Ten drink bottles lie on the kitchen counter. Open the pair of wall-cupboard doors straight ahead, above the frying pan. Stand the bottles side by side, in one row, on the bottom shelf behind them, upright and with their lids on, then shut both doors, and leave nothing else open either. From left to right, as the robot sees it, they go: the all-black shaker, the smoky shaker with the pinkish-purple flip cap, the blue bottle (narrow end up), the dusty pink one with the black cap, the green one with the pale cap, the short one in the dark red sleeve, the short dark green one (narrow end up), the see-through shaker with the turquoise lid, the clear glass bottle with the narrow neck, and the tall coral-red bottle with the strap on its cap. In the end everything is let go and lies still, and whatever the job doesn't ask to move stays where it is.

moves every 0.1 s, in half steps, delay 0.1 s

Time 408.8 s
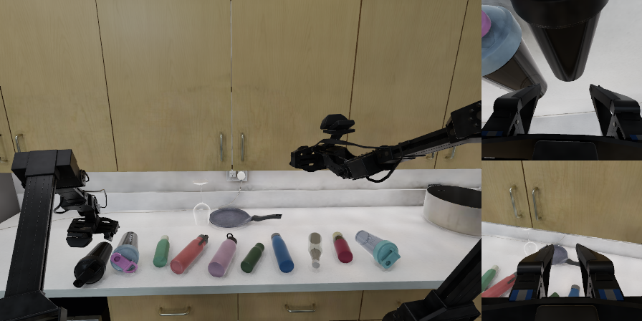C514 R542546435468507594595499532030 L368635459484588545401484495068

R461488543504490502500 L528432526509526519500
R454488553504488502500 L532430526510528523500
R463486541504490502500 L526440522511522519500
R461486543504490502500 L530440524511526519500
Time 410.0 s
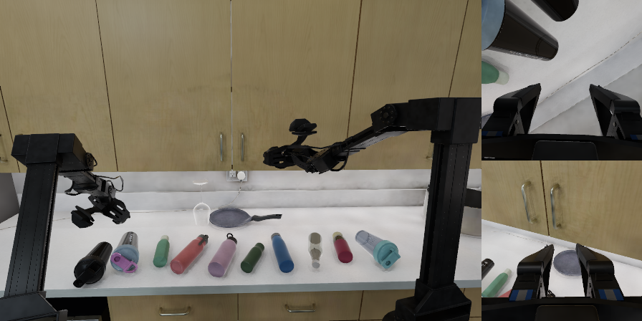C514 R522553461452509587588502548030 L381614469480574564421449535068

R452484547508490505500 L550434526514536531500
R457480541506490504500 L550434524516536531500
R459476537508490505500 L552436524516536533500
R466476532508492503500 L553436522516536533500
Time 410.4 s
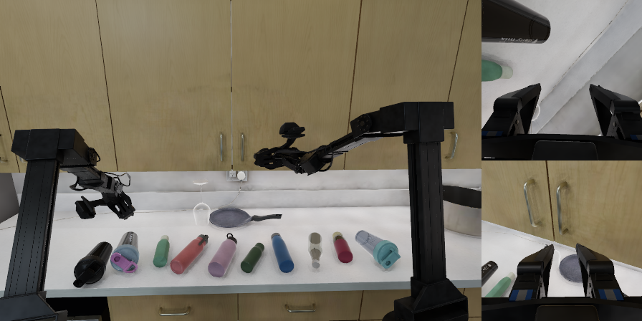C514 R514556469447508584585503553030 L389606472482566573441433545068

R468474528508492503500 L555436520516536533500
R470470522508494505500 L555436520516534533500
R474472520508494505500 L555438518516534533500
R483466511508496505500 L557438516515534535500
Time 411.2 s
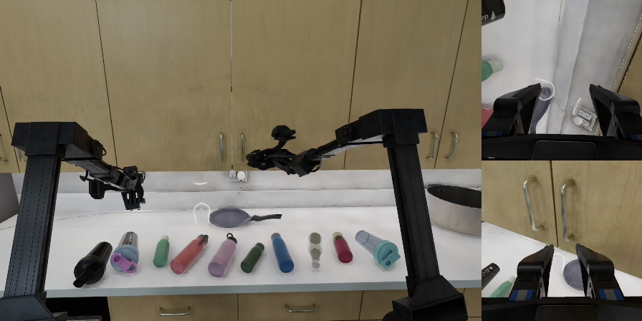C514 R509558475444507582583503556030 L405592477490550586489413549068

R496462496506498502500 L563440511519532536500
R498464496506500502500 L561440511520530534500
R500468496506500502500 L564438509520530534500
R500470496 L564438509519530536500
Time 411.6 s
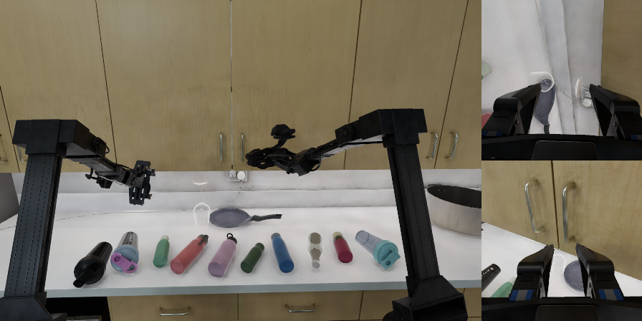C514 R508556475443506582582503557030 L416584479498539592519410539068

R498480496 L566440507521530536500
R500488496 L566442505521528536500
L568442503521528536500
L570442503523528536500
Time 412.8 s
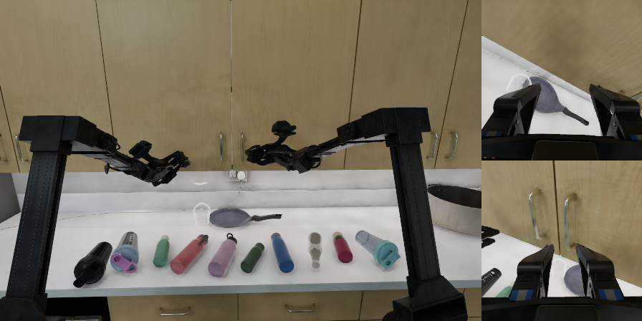C514 R508554475443504582582502557030 L447568479523516596579439491068

L573438493528524534500
L573436493530524534500
L575434492532524534500
L575436490534524535500
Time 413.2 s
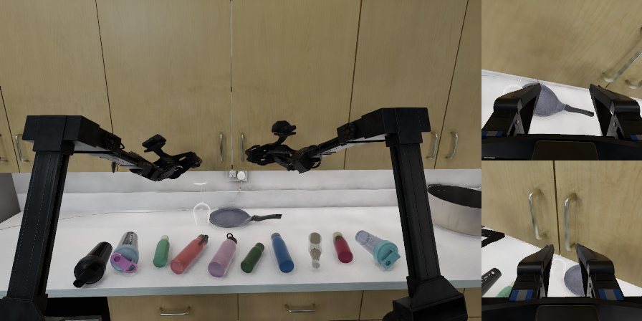C514 R508554475443504582582502557030 L459563477533511594588460473068

L571436489532522532500
L553444492523516520500
L543448493521512516500
L539452493521510516500
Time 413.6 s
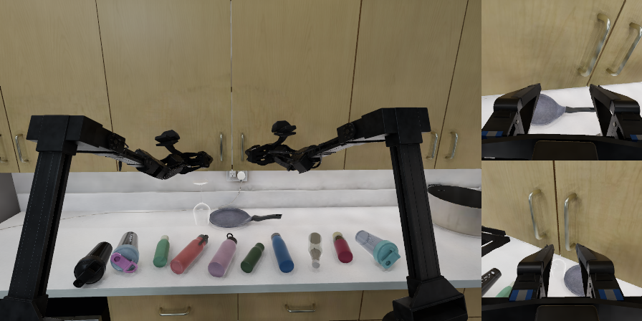C514 R508553475443504582582502557030 L469560475542506590589481459068

L539452493519510515500
L539454493517510511500
L530456496516508507500
L524458496514508505500
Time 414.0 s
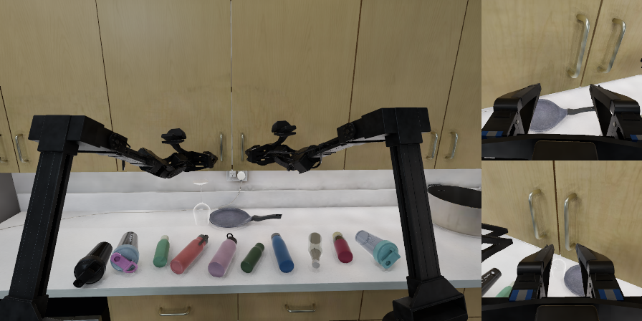C514 R508554475443504582582502557030 L473558474546504589589492454068

L524460496514506507500
L527462494514506507500
L529460494514508507500
L526460496512508505500
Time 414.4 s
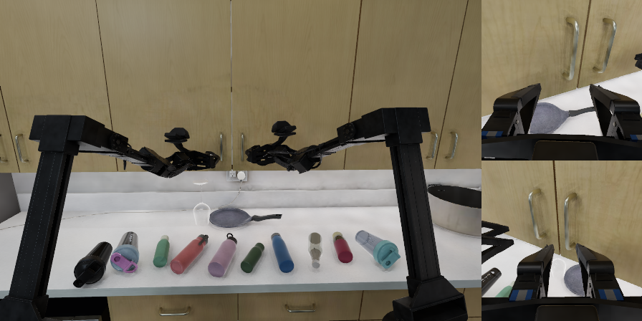C514 R508554475443504582582502557030 L476557473548503587588498452068

L518462497510504503500
L516466497508504501500
L514468497508502499500
L512468499508502499500
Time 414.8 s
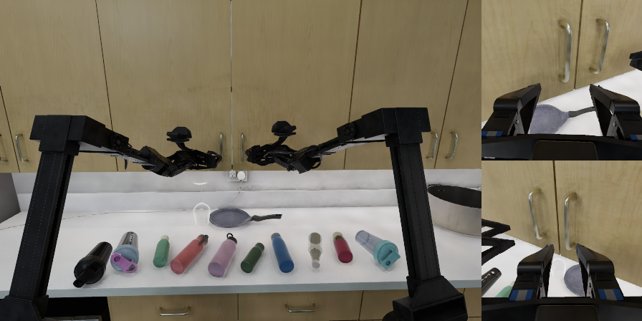C514 R508554475443504582582502557030 L477556473549503587587501451068

L512468499506502496500
L510470499506502496500
L508474497
L506480498
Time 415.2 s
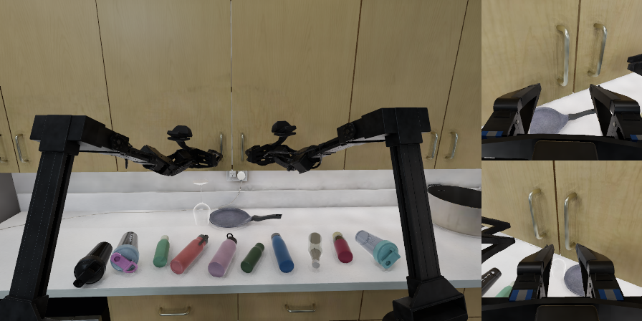C514 R508554475443504582582502557030 L478554473550500587587501450068

L502490500
L500494500
hold
hold
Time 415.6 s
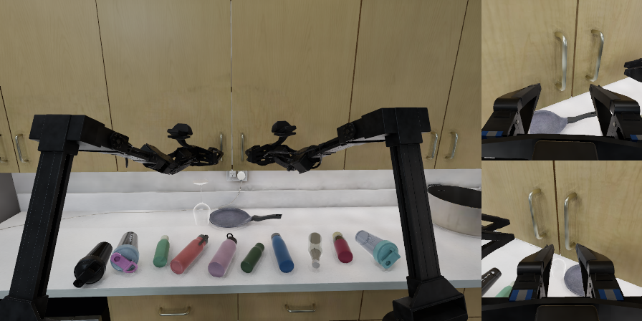C514 R508554475443504582582502557030 L478552473550499587587501450068

hold
hold
R493498514 L500502500500500500462
R486500525 L500500500500500500462
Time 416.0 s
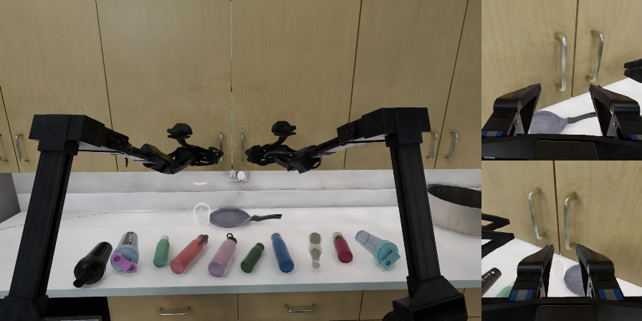C514 R508553475443504582582502557030 L478552473550499587587502450055

R481498539 L509500515500500502476
R473506544 L516498531498500502494
R469508540 L523506542
R471506534 L523520544
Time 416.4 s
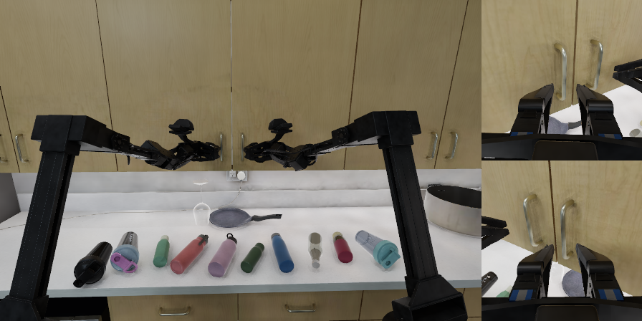C514 R506552481443504582582502557030 L480548476550498586587503450031

R476506526 L519526538
R480506523 L514526531
R482506521 L512526527
R483506517 L510526525
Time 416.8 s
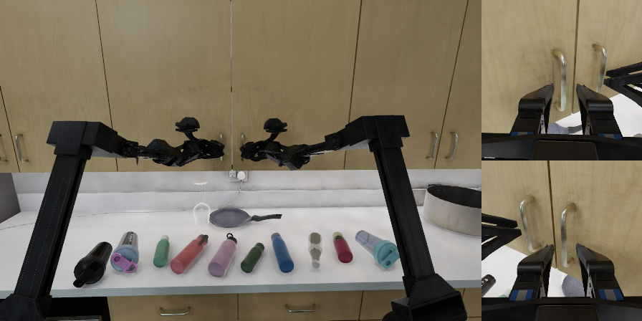C514 R503552484443504582582501557030 L483548481550498586586503450031

R487506517 L510526521
R487506511 L507524515
R487504511 L507526515
R485504511 L509526517
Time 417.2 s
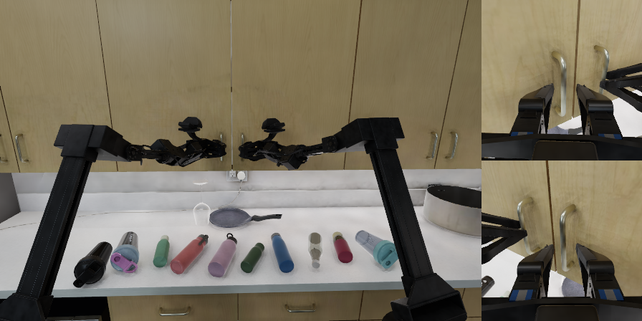C514 R502553486443504582582501557030 L484548483550498586586503450031

R485506515 L509526519
R485506511 L505526514
R488504505 L503524510
R490502503 L499522508
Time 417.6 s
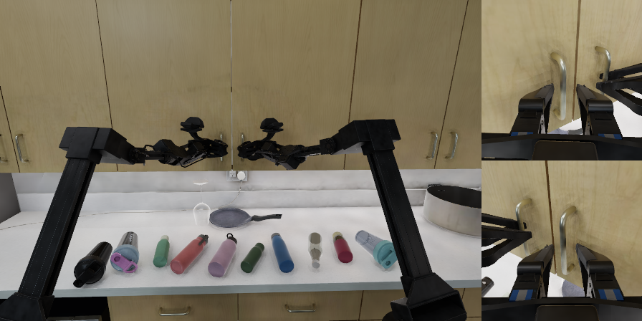C514 R501553488443504582582501557030 L485548485550498586586503450031

R494504504 L500526506
R494504504 L500524506
R494504504 L500524506
R494502502 L500520504
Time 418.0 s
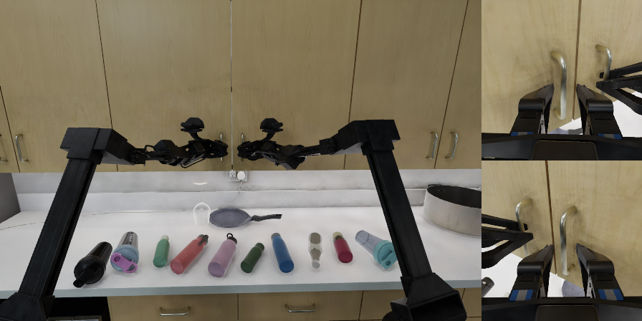C514 R501553488443504582582502557030 L485550485550499586586502450031

R496502502 L500510502
L500506502
hold
hold
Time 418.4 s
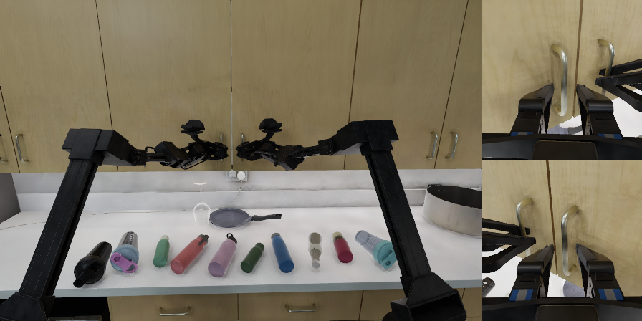C514 R500553488443504582582502557030 L486551486550500587587502450031

R500500500500500502495 L500500500500500500495
R500500500500500502495 L500500500500500500495
R500500500500500500490 L500500500500500500490
R500502500500500500490 L498498500502500500490
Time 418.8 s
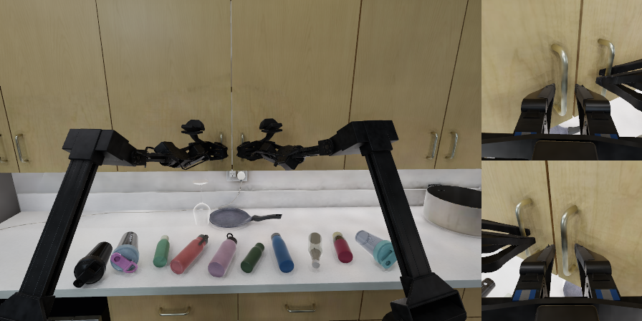C514 R500553488443504582582503557023 L486551486550500587587502450024

R500502500500500500490 L500500500500500500490
R500500500500500500491 L502498498500502500491
R500500500500500500492 L500502500500500500492
R500500500500500498494 L498500500502500500494
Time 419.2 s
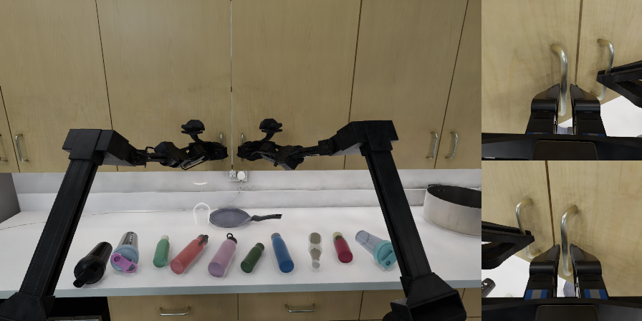C514 R500553488443504582582503557008 L485551486550500586586502450009

R500500500500500498495 L500498500502500500495
R500500500500500500495 L500498498500500498495
R500500500500500500495 L500498498500500498495
R500500500500500500495 L500498498500500498495
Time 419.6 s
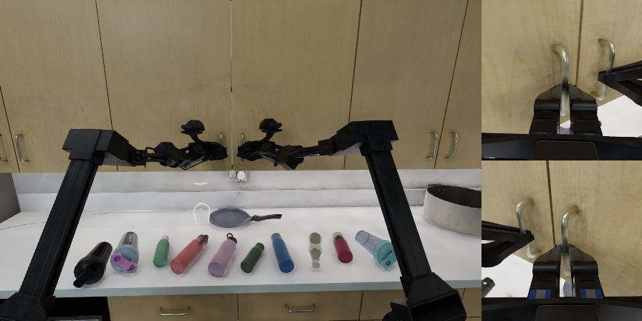C514 R500553488443504582582502557007 L485551486550499587587503450008

R500500500500500500505 L500500498500500500505
L502502498
R501500486 L501502488
R504500474 L500500478498502500500
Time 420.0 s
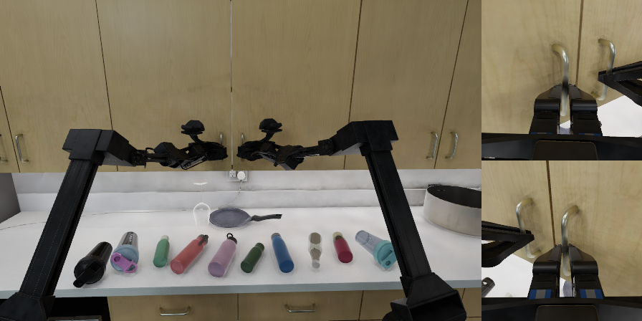C514 R500553488443504582582502557007 L485551486550499587587503450008

R503500458 L499498464
R506500448498498500500 L497500458
R508498440 L496498450500502500500
R511500435498496502500 L494500443
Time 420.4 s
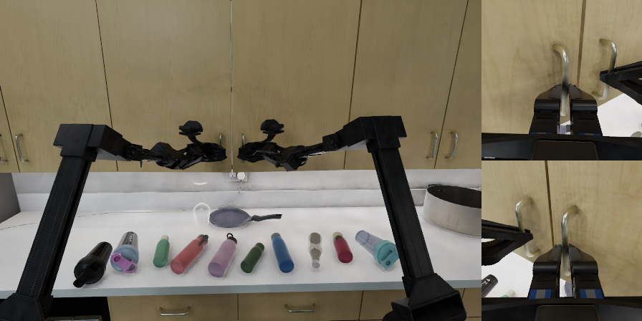C514 R501553481442504582582501558007 L485551479551499586586502449008

R516498425 L491500437498504500500
R520500419498496502500 L489500431
R524500416 L485500427
R528498414500496500500 L483500427500504500500
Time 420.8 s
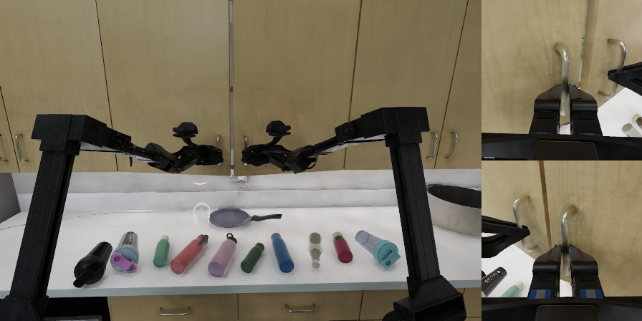C514 R504553468440504580580502559007 L483551468553499585585502447008

R523498434 L486500445
R527500436500496502500 L484500445
R531498428 L479500438498502502500
R531498428498496502500 L480500440
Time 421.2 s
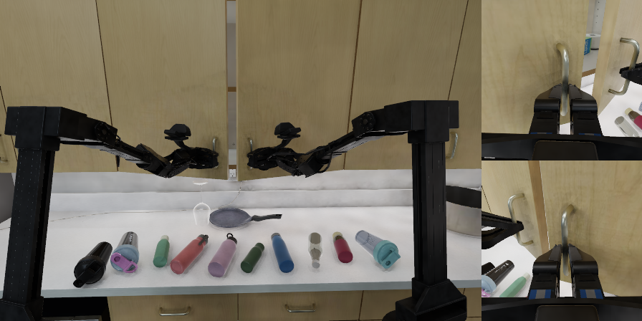C514 R508553457439504579579502561007 L480551458554499584584502446008

R535500428498496500500 L477500438500504502500
R542500427498496502500 L471500436
R546498423500496502500 L469500432500504500500
R550498423 L467500431
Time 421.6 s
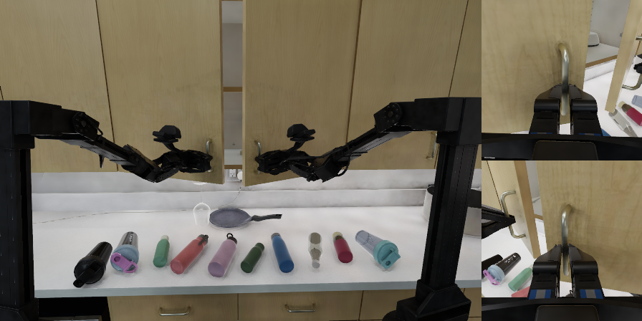C514 R514553446437504578578502563007 L476551448556499583583502444008

R552498426500496502500 L463500431500504500500
R555500428 L459500431500504500500
R536498451 L471500454
R540496453 L469502456
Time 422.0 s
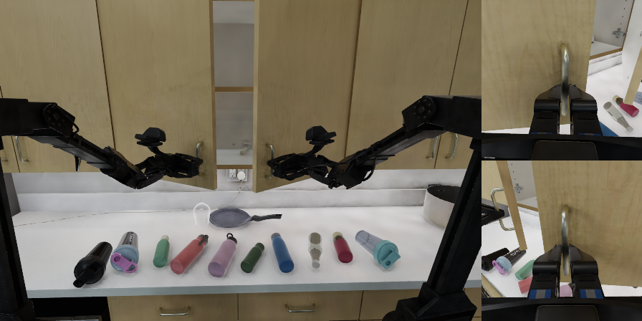C514 R523553433435504576576502565007 L469551436558499582582502442008

R550498448 L462500447498502500500
R557498438 L455500436
R560500442 L451500436
R560498446 L444500438
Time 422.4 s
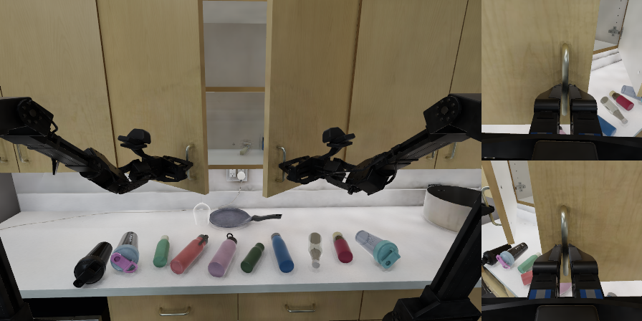C514 R530553426435504576576502565007 L464551428558500581581502442008

R554498454 L448500442
R555500456 L446502444
R557498458500504504500 L440500445
R545500467 L455502461
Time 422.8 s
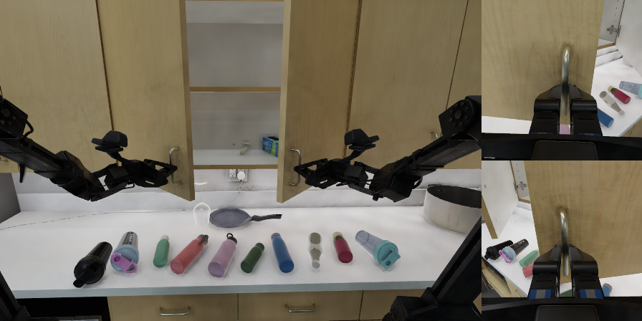C514 R541553417435504576576502565007 L453551416558500581581502442008

R546500469 L455502463500498500500
R553500468 L447502462
R559500466 L441502458
R561500466 L441504460500498500500
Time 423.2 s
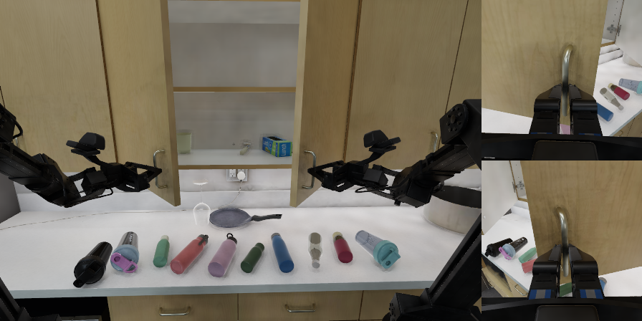C514 R548552412436504577577502564007 L445551410558500581581502442008

R561500468500504504500 L441504464
R562500471500504504500 L440502466
R566502473500508504500 L440504467500498500500
R568500473500510504500 L440504469
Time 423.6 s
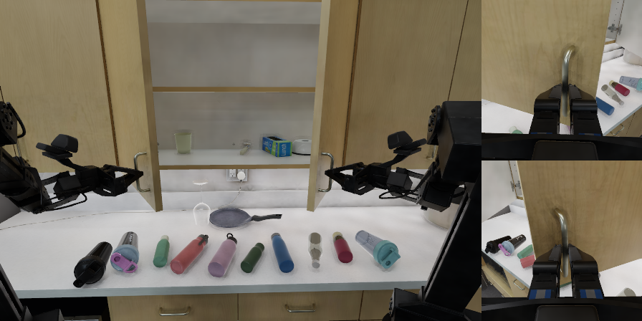C514 R559552406437504577577501563007 L434551403558499582582503442008

R574502475500514504500 L438504473500492500500
R578502476498518506500 L436504473498488500500
R580502480500520506500 L434504477498486500500
R582502482500520506500 L434506477500486498500
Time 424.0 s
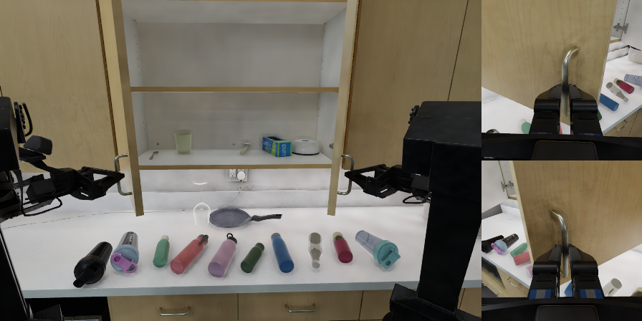C514 R571552402443504582582501557007 L424550398554500584584503446008

R585502484500520506500 L433506481500484498500
R589504487500520506500 L431506483500484498500
R593504489500520504500 L431508485498484498500
R597504491500522504500 L431506485498484498500
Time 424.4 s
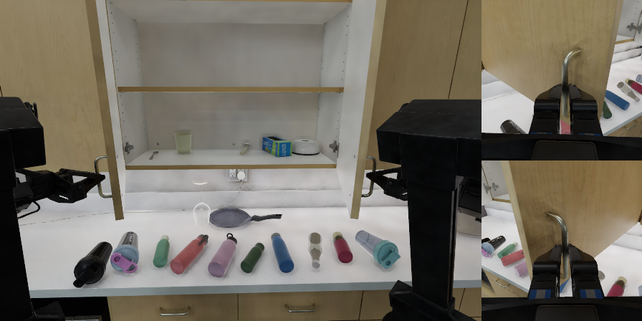C514 R583551400451503587587502549007 L414550395546499589589504454008

R575506495500518504500 L448508492498490498500
R576504498500520506500 L446508494498488498500
R582506500500520506500 L438508493498488498500
R594506503500522504500 L424508492498484498500
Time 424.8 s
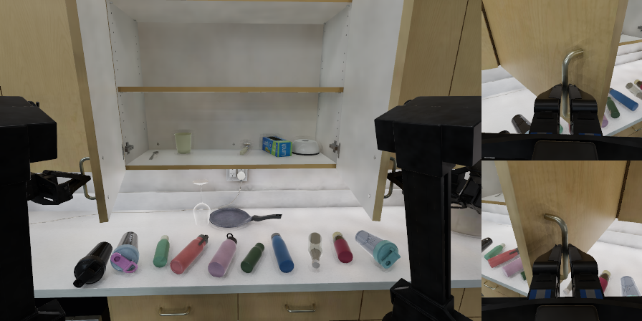C514 R594551399458503591591502542007 L408550393542499591591504458008

R600506505500524504500 L416508492498480498500
R590508507500520506500 L416508494498480500500
R582506508500518504500 L422508496498482498500
R572508509500512504500 L426508499500482498500
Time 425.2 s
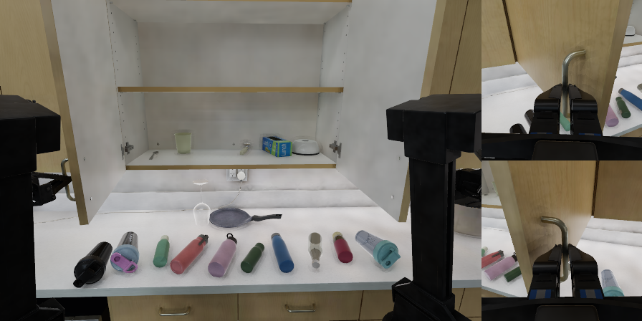C514 R608551399469503595595501531007 L397550391534499594594504466008

R566508509500508504500 L432508501500484498500
R546508507500506506500 L448508502500488500500
R538508507500504506500 L452510502498490498500
R536510507500504506500 L454508503498490500500
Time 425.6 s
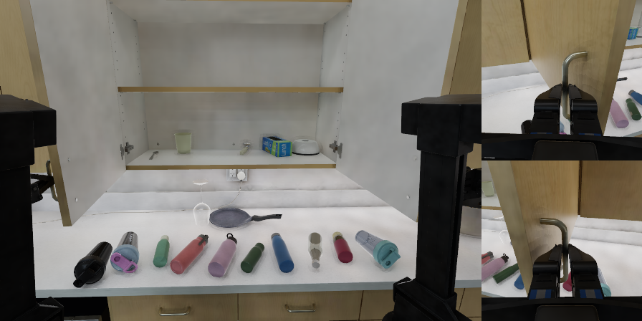C514 R616551400472503596596501528007 L390550391530499595595503470008

R534510507500504504500 L458508503498490500500
R530508506 L462508503498490498500
R528508506 L464508503500492498500
R528508506500504506500 L464510505500492498500
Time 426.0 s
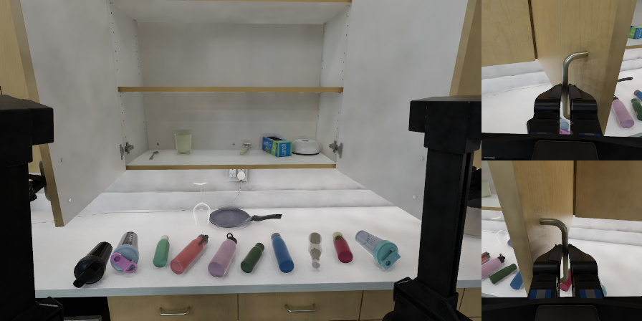C514 R620551401472503596596501528007 L387550391527499596596504473008

R522510504500504506500 L468510504500492498500
R520510505 L470510504498492498500
R524508506 L468510504498492500500
R524508504 L470510504498492500500
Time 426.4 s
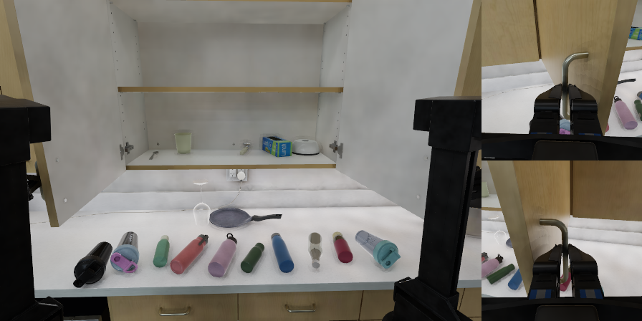C514 R623551402473503596596501527007 L384550391525499597597503475008

R516508503 L474510504498494498500
R512510503 L478510504
R510510503 L478510504
R510510503 L482510503
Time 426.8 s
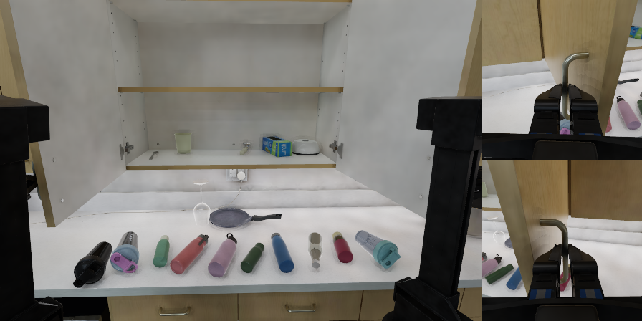C514 R624551402473503596596501527007 L383550391524499597597504476008

R508510501 L484510503
R504508500 L490510503
R502508500 L490508503
R502508500 L494508504
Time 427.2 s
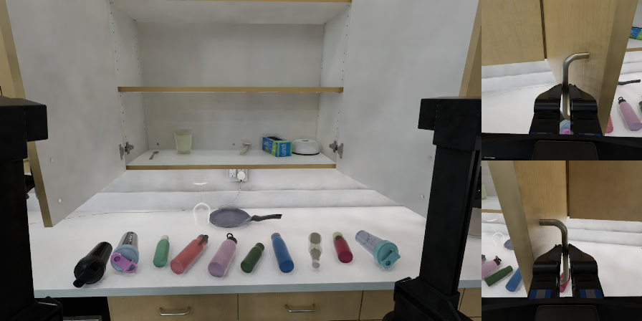C514 R625551402474502597597502526007 L381550391523499597597503477008

R500508500 L496510502
R498508500 L496508502
R498506500 L496510502
R498506500 L496508502
R498508500 L498510502
R496508500 L496508502
R498506500 L498510502
R498506500 L496508502
R498506500 L498510502
R498508500498500500515 L496508502498498500515
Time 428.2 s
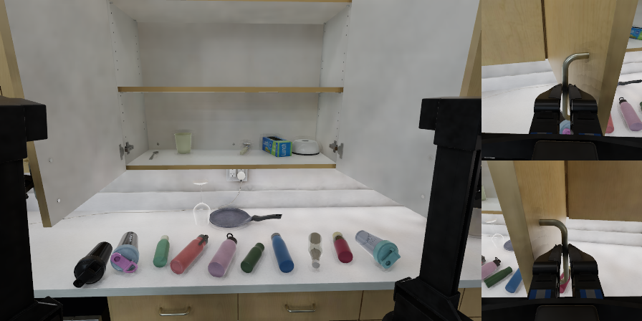C514 R625551402474501597597503526007 L381550391523499597597503478008

R498508500498500500515 L496508502498498500515
R496502498500500500510 L500508502498500500510
R496496498 L502506500
R498496498 L500504500
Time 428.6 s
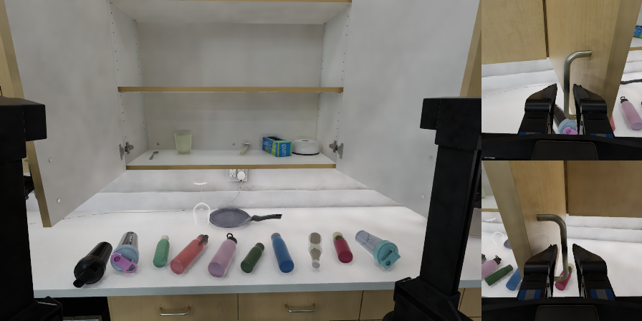C514 R625553402474503597597504526020 L381551392522500598598503478022

R496496500
R498494498
R500496500
R500494500
R501494490 L497500484
R503496480 L494500469
R507498466 L486498445
R513500457 L481498428
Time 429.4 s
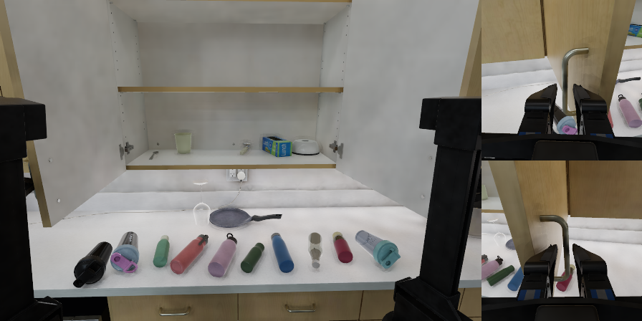C514 R625552400473502596596504527020 L380551388523500597597503477022

R516500451 L482508418500498502500
R516500449 L484516417500498506500
R513502459 L489516431
R514506453 L499542454495496514500
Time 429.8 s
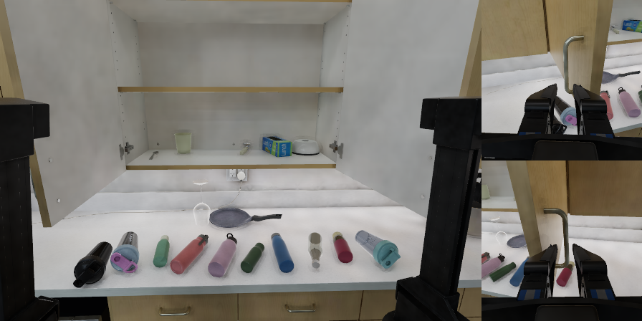C514 R627552392474502596596504526020 L377552375522501597597507478022

R516512445496502498500 L510566473490496527500
R516510451 L509560485490498523500
R513534459494506498500 L512564495490498521500
R509556465492510497500 L518572503490498527500
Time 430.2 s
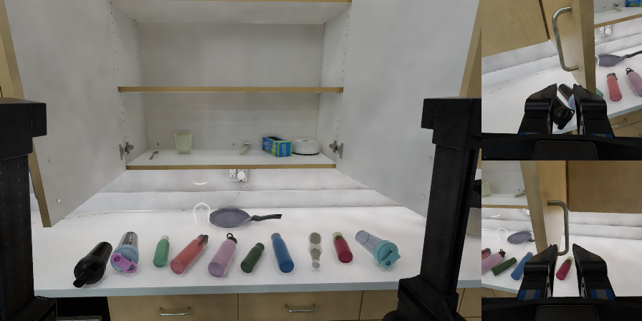C514 R628553385474503597597502526020 L378561372521508597595521478022

R506556470492510499500 L518562505492498521500
R503562482490512499500 L523564510490502521500
R499574490488512497500 L531572514490504525500
R498568494490510497500 L527562512490504521500
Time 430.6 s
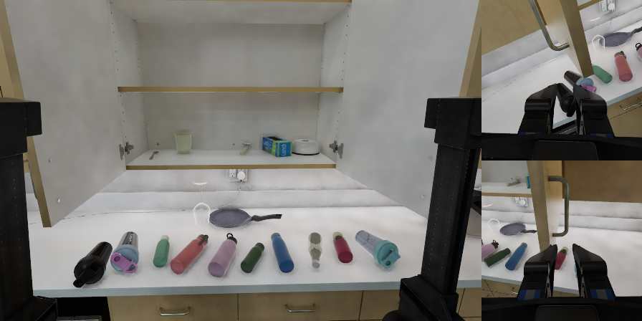C514 R628561382480508598598499520020 L381573373518517597590537477022

R494570500488512499500 L531562514490504521500
R490578505486512497500 L535566517490504527500
R490566505488510499500 L531556514492504521500
R483566515486508499500 L535556515490506521500
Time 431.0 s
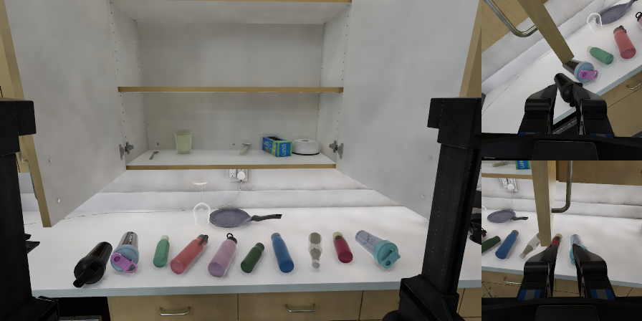C514 R627574382488516598599496513020 L386585377517527595579553470022

R478574522484508497500 L539562515490508525500
R480560521488506497500 L535550513491506519500
R476560524486506499500 L535550511489508519500
R470566530482506497500 L537556511488510523500
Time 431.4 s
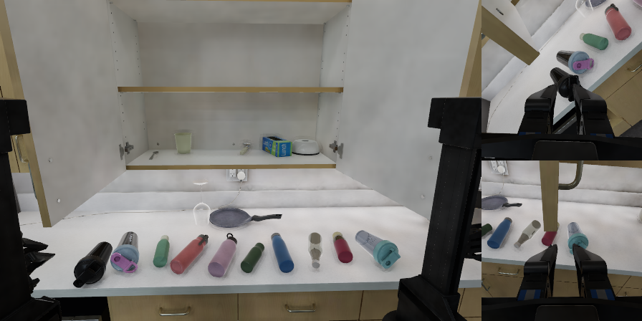C514 R624583385493524597599493509020 L391594379516535592568564464022

R472554526484504499500 L531546508491508517500
R468554530482504499500 L533546508489508519500
R467556536480504495500 L535552509486512525500
R472544530484502495500 L534540507489510517500
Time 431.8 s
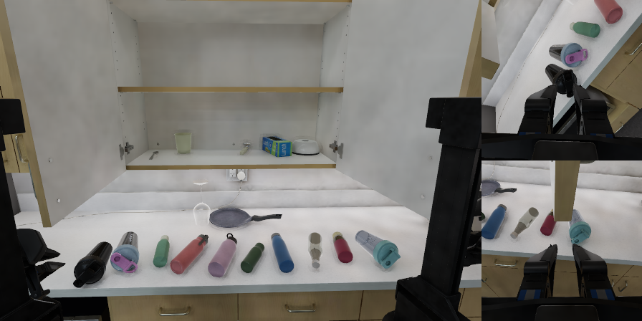C514 R619593391496534594599490507020 L395603382516543589552573455022

R470542528484502497500 L531540508489510517500
R472544530482504495500 L529546510486512525500
R463548537478502494500 L531550518484518529500
R463550537476502496500 L528548522482518531500
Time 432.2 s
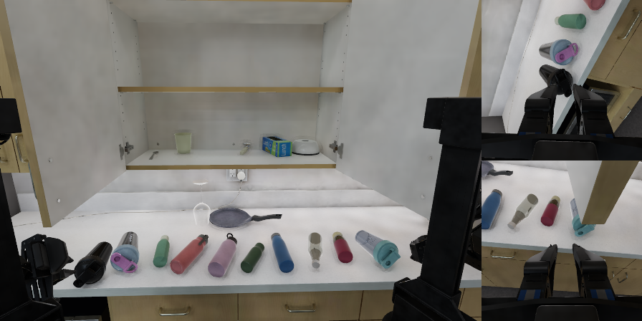C514 R614599396499542591599488507020 L399609384515551585537577447022

R469546538476502496500 L520542530482518531500
R473544538476502496500 L511536539486518533500
R477544542476504496500 L504530548485518535500
R484544549476504496500 L502526554485516535500
